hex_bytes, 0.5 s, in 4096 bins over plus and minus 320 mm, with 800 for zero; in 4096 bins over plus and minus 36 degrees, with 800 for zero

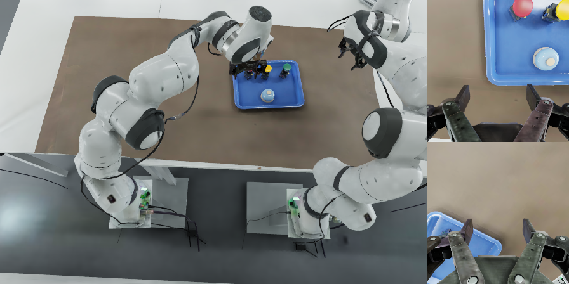R 572 921 679, 0 100 0, 55 0 -83, 71. L 142 942 617, 0 100 1, 100 0 4, 79. Camera 1127, 1 94 33, 100 -1 0

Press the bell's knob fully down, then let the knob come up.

done
